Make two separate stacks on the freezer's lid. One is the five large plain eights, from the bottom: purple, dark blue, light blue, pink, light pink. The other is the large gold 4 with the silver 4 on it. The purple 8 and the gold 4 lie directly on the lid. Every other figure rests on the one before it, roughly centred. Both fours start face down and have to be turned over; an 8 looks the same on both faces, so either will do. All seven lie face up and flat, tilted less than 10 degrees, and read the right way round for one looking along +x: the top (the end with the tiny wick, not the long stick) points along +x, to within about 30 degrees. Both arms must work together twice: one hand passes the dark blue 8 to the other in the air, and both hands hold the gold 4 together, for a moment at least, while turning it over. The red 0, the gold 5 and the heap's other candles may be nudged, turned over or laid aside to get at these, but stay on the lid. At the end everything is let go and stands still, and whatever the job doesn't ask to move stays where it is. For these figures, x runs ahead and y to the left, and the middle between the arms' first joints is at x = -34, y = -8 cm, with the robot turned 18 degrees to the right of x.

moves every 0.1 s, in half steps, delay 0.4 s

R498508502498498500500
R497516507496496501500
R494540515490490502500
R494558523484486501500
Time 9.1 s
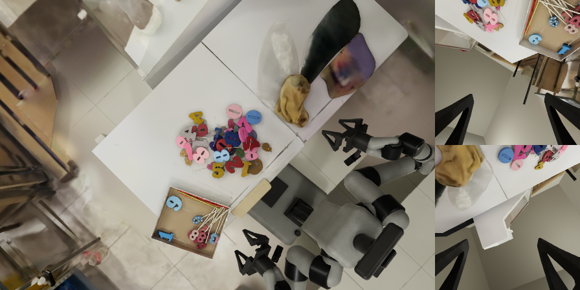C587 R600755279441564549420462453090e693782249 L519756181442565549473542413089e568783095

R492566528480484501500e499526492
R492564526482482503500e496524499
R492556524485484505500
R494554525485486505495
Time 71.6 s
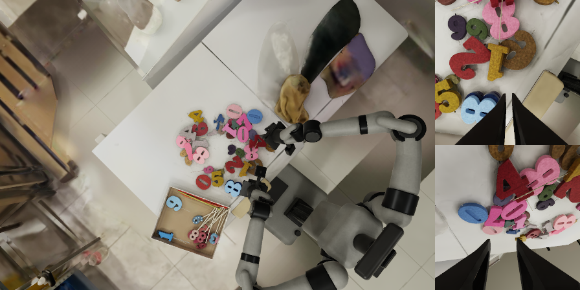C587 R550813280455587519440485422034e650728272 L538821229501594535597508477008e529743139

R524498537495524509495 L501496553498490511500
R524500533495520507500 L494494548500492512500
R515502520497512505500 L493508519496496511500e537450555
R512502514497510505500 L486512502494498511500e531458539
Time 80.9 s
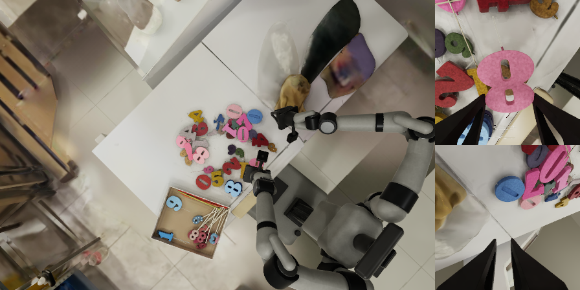C587 R560810300451580535417470454019e663730271 L543825238509598520596497473058e546715170

L477486496504536497490
L481490493501536496490
L474490490502534498490
L470488489502534500490
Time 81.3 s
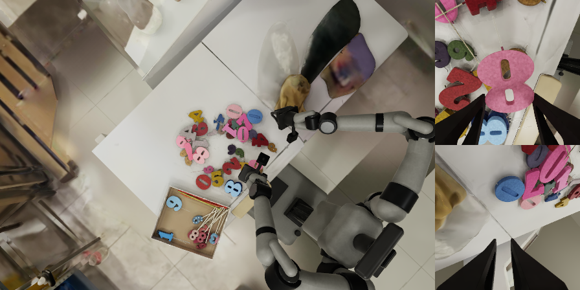C587 R560810300451580535417470454019e663730271 L539822237513597519587498450058e547713167

L472490490502536500490
L474492490502536500490e485512482
L474496488500534500490e481518481
L476498488502534498490
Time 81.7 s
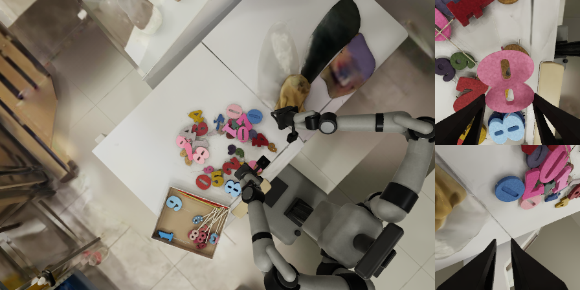C587 R560810300451580535417470454019e663730271 L536820236521596516570497429058e546713164

L478498489502536498490
L478498489502536498490
L478500491502536498490
L478504491500536498490
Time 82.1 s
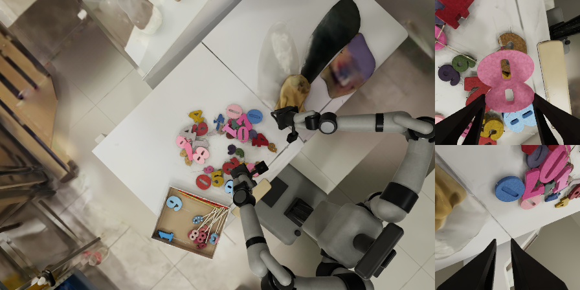C587 R560810300451580535417470454019e663730271 L532818234525596511549498413058e544715161

L478506489500536498490
L480506491500536498490
L483508493500536498490e479532506
L483510493502538500490e477536506
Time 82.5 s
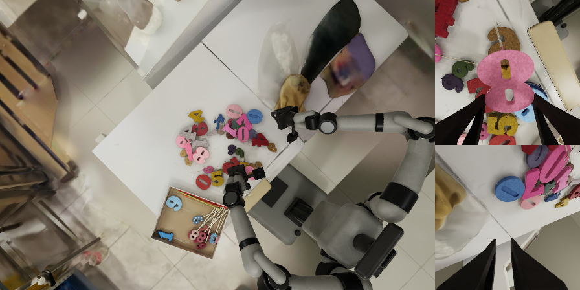C587 R560810300451580535417470454019e663730271 L528817233528596506524499403058e541718161

L482512489502536498490
L475514482498534498490
L486512490498522498490
L498508500500520498490
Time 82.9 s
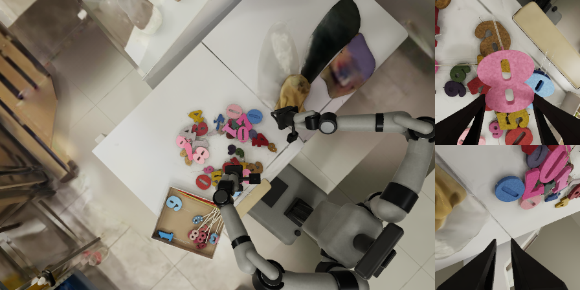C587 R560810300451580535417470454019e663730271 L524817232530595500497501400058e538723163

L493508497500526500490
L487510494500524500490
L489510494498524498490
L489510494498526498490
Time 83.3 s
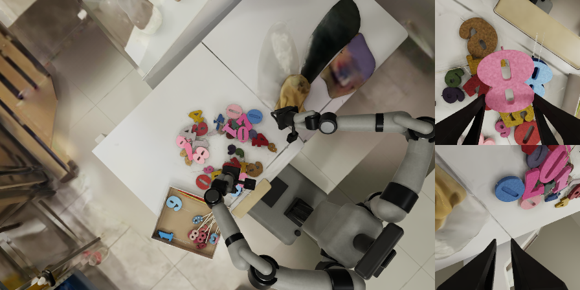C587 R560810300451580535417470454019e663730271 L520819230531595494478501402058e535729165

L493508497500516500490e493520507
L497508496500508500490e494514499
L499506494498508500490
L495506493498506500490
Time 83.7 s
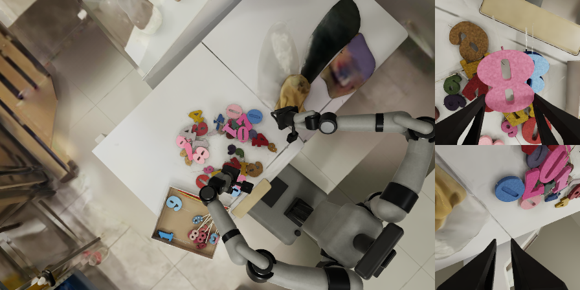C587 R560810300451580535417470454019e663730271 L518820229530595490461502408058e534733168

L495502497
hold
hold
hold
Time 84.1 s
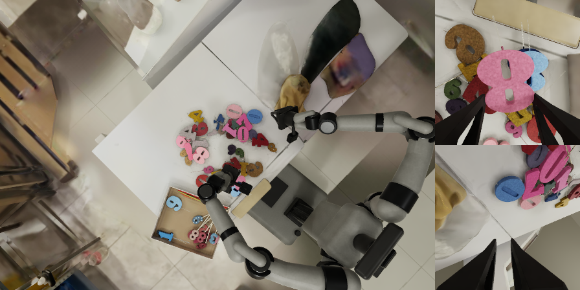C587 R560810300451580535417470454019e663730271 L517821229529595488455503411058e533735169

R498500500498502502500 L498506490
R496502499496504503500 L495510483
R489502498490512504500 L490520467
R483502497487518506500 L486528452500500498490
R475500496483524509505 L486538454
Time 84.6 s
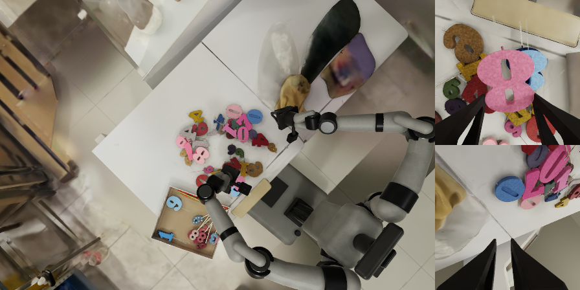C587 R560811300451580535417470454019e663730271 L517821228529595488455503411058e533736169

R472504492479526510505 L493542471
R468504491477528510506 L500536490
R468506493477528510500 L502530498
R470508493477528510506 L500520502e493518493
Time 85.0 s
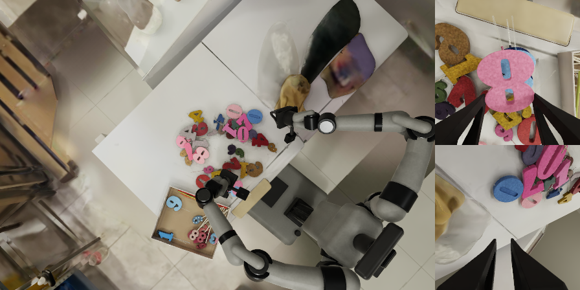C587 R559811301453581534414465464020e662731271 L514824222528595487454502411058e532737167

R473508494477530508500 L503510506e495514493
R473506496477530508506 L502506498498498500516
R471506497479530510500e480532515 L497504492498498500516
R473508496479530510505e480534515 L497502494500498500514
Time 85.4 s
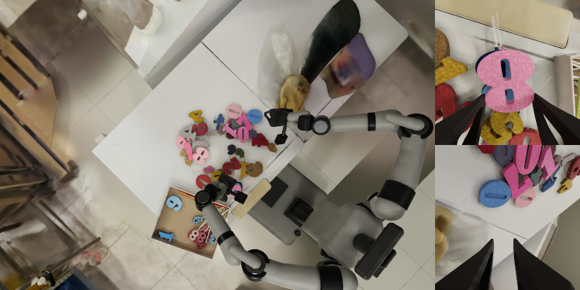C587 R554812299453583531412454488026e658734274 L514831219529595486453501412058e531740166

R473514486475528508500 L499504496
R471512485475528508505 L497498496
R468506491477530510500 L498494500
R469504495477530510506 L498476500
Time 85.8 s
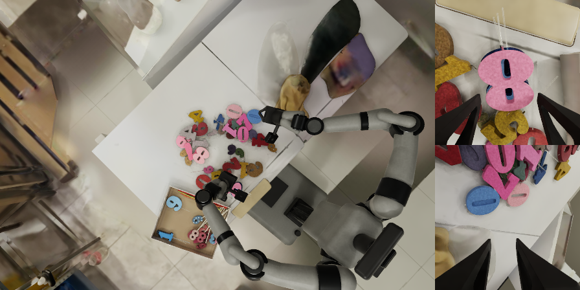C587 R548811300454584529416448515033e654739276 L514832220529595487454502411072e530741165

R471508497477530510500 L496462499
R471508497477530510505 L496446499500496502500
R471508497477530510500 L498442500501494504500
R471508495479530510505 L495452507501486506500
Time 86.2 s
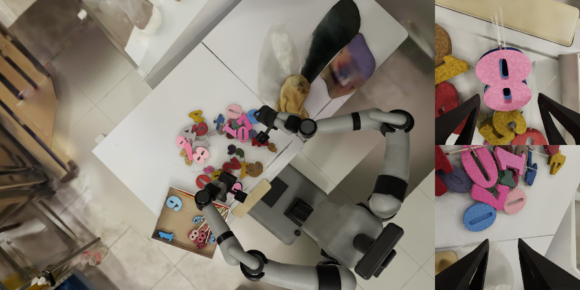C587 R543813298454586523424449541039e650744279 L514832220529595487454502411073e530741165

R473508494479530510500 L490460512503476508500e505470469
R470508493477530510500e472552505 L483476519504470510500e503480471
R471508497477530510500e472556503 L474486527504466512500
R474514492477530510500 L473490533506464511500
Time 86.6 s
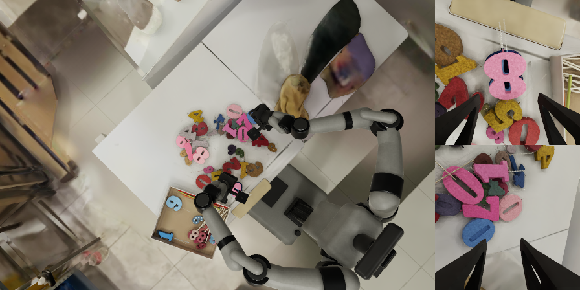C587 R538814297453586519439453563045e644750280 L514822220528595488457502410073e531736162

R476516488475530508500 L478488538508464511500
R474514492475530508500 L477494534506464511500
R471508495477530510500 L477494534506464511500
R472512490477530508500 L478494538506464511500
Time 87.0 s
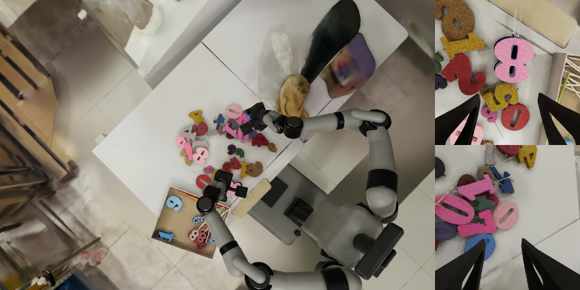C587 R532814297450585517458459581047e639759281 L509819224523597495478500402073e532732159

R474514488477530508500 L480496538506466511500e500500500
R472512488477530508500 L482500539508466511505e498504502
R474512488475528508500 L483502541508466509505
R476512488477524506500 L476506536506464511500
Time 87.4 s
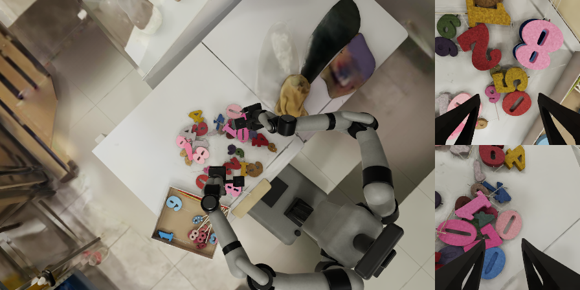C587 R527815296447584514479472594047e633769280 L503818230514599504505503400073e533729158

R480512489481522505500 L480508540506466511500
R486510490487514504500 L482510537506466511500
R490508489490508502500e487508492 L482510537506466511500
R497508494496504499500e496494501 L482514537506466509500
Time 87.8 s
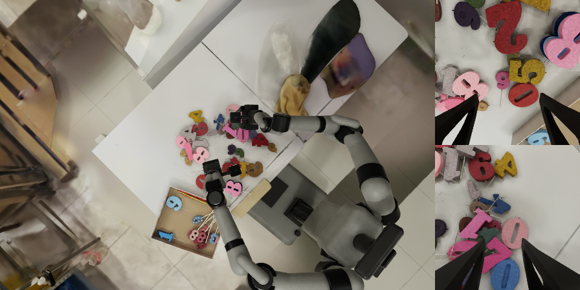C587 R522815296445582512501486599047e626781276 L498818237504599510530508405077e533729160

L480516540506464509500e495528531
R496494499 L490510526503478506500e495522517
R498496500 L494510523503484506500
L485510521503480508500
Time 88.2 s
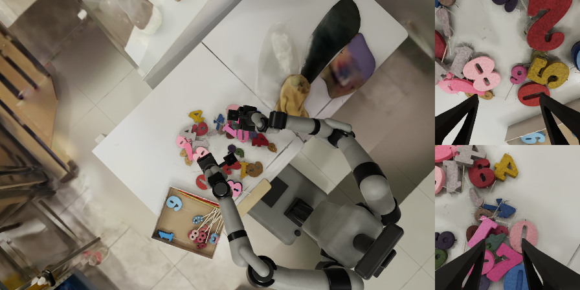C587 R520818294444582510510495599047e622787273 L493820244492599513552515416077e534730165

Re503484508 L488510524505480507500
Re506482509 L495504521505488503500
R503500508 L497504517502490502500
R503502508 L490504514503488504500
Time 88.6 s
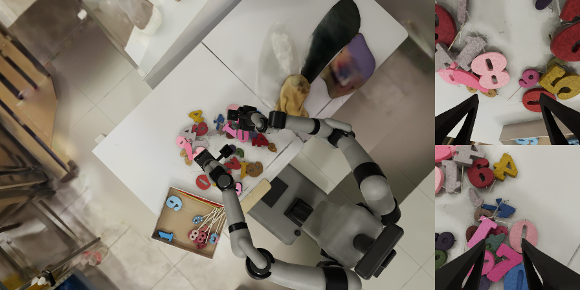C587 R519817294444582510511495599047e622786273 L490822248485598512566519427077e533734169

L493504517503488506500
L495506519503488504500
L498504514504492501500
L498502511502494502500
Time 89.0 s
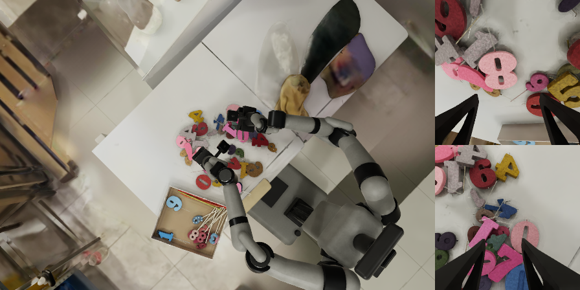C587 R519817294444582510510495599047e622784274 L487823251480597512572522434077e533737173

Re503486506 L495502509502492502500
Re503486506 L498502511502494502500
L501500508
L501500504
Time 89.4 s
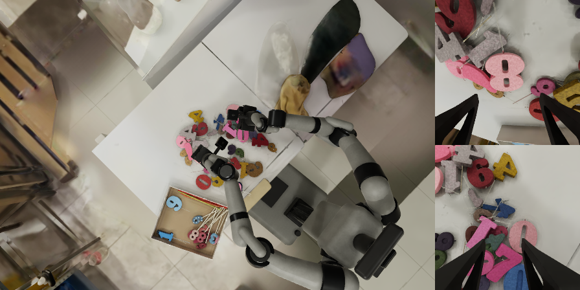C587 R519817294444582510511495599047e622784274 L486824253477597511576525439077e534739176

hold
hold
L497508505500498500500
L495518507500496498500
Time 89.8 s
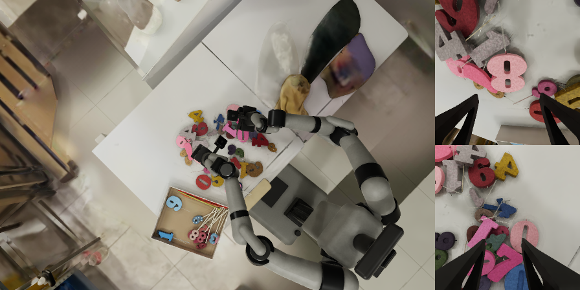C587 R519818294444582510510495599047e623782274 L486825254476596511577526441077e534739177

L495538509497496494500
L494554513495496493500
L496556511495498493500
L504550510
L503536508
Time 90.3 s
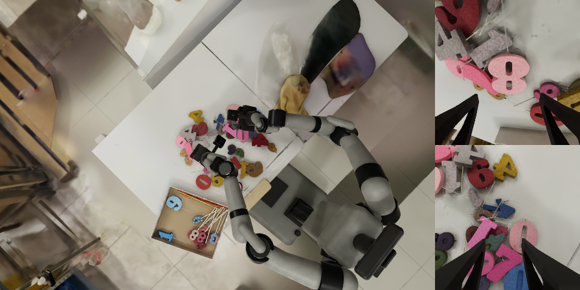C587 R519817294444582510511495599047e623782275 L484827254477597510579525444077e534741179

L497528505
L497518505
L501512504
L501506504
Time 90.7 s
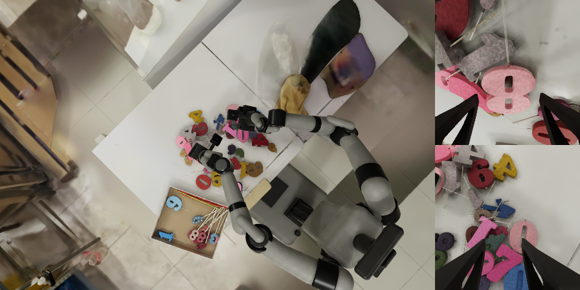C587 R519817294444582510511495599047e623782275 L483837256480598508581521445077e535748185

L501502504
L502502502500502500460
L502502502500502500460
L504504501500502500460
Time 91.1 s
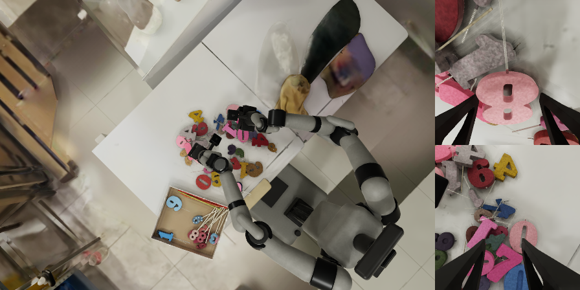C587 R519817294444582510511495599047e623782275 L482840256480598507581521445077e536751186

L502502500500502500460
L502496502500502500460
L502490502
L500470500
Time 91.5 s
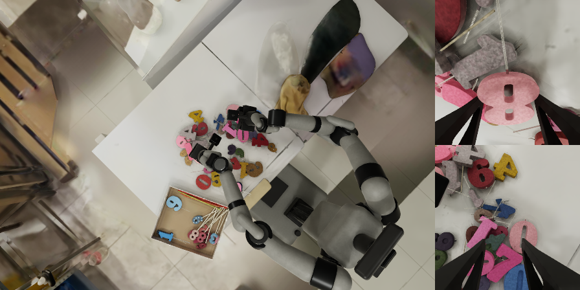C587 R519817294444582510511495599047e623782275 L482840256480598508581521445064e536751186

L495452497
L491436495
L491436495e493470481
L495454495e493480483
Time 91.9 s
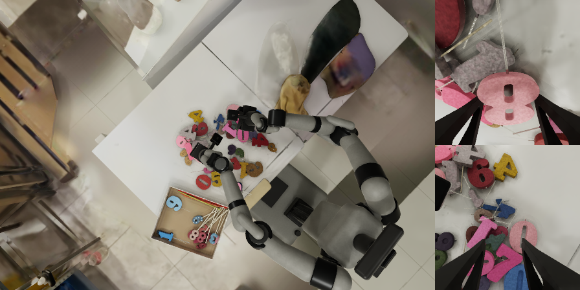C587 R519817294444582510511495599047e623782275 L483840257480598508580521444064e536750186

L493468495
L493482493
L493488495
L495492495
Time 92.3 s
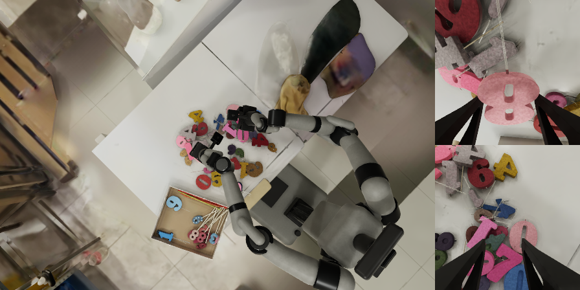C587 R519817294444582510511495599047e623782275 L484830257481598509580521444064e535746184

L495494495
L495492495
L495492495
L497494496
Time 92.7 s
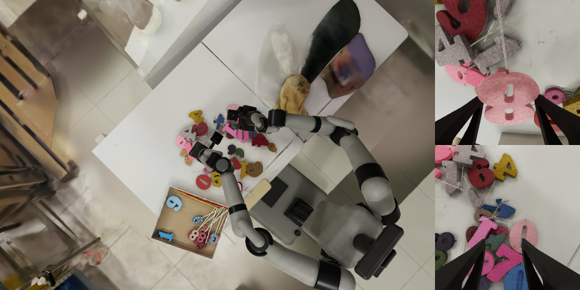C587 R519817294444582510511495599047e623782275 L483827257480598509580521444064e535744183

hold
hold
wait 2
L504498497500502500490
L505496493498506498490
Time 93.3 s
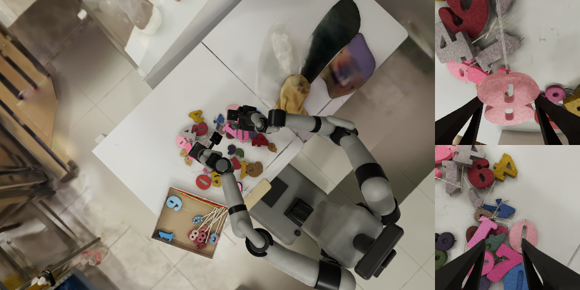C587 R519817294444582510511495599047e623782275 L483827257480598509580521444064e535744182

R493498497498504500500 L512490486498514498490
R488498492498506500500 L519486479498522498490
R470500477496512499500 L525480469495530497490
R458508464493516497500 L528476463495534497490
R445522452490518500500 L526476463495532497490
R441530449490520500500 L524478464495530497490
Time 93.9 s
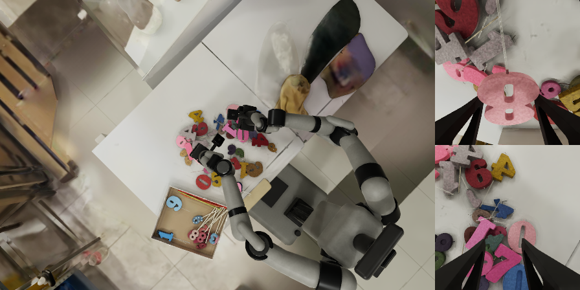C587 R519817295444582512513494599047e621783274 L485826255481598508576520438064e534741179

R457528461491516497500 L516484475498522498490
R461532462491512497500 L518486475496526499490
R460540468494516499500 L527484467495534497490
R468538469494512499500 L534486462493538497490e498484452
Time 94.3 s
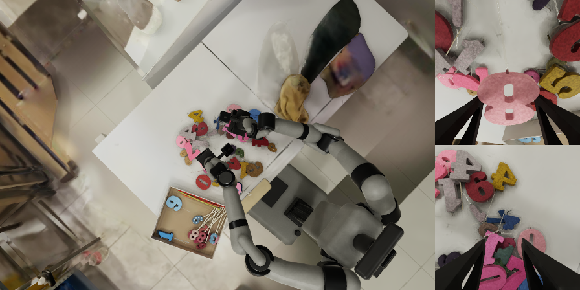C587 R511818291446583518526496596047e610789266 L492822248486599508560515421064e533735170

R477528469492506499500 L528484459494536499490e498486452
R488510490 L530488461495536497490
R493500497e488510478 L532492462495536495490
R496496499e490512477 L530494461493536497490
